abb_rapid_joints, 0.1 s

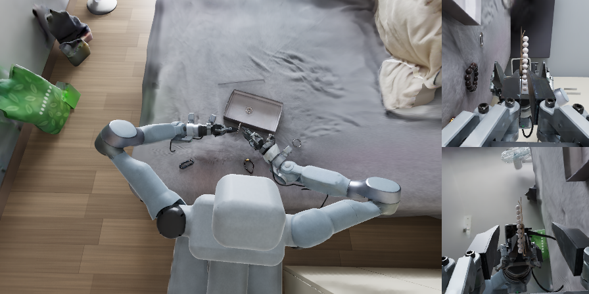R joints 18 25 -91 124 159 17 -29, 454 -20 140, 65 76 -4, -1 -4 -100, 54. L joints 134 45 -56 -97 -156 24 57, 455 17 144, 13 -99 -4, -1 -4 100, 8. Camera -19 60 1149, 35 2 -94, 9 -100 1
T_ROB_R: MoveAbsJ [18.4,24.8,-91.4,123.8,159.2,16.6,-29.1], vmax, fine, tool0;
T_ROB_R: g_MoveTo 54.0;
T_ROB_L: MoveAbsJ [133.6,45.2,-56.4,-96.9,-155.5,23.9,56.9], vmax, fine, tool0;
T_ROB_L: g_MoveTo 8.3;

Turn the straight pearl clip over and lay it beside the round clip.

T_ROB_R: MoveAbsJ [12.8,25.2,-85.9,122.7,159.0,17.4,-30.1], vmax, fine, tool0;
T_ROB_R: g_MoveTo 54.5;
T_ROB_L: MoveAbsJ [137.1,43.7,-60.0,-96.5,-155.7,24.1,56.7], vmax, fine, tool0;
T_ROB_L: g_MoveTo 3.2;
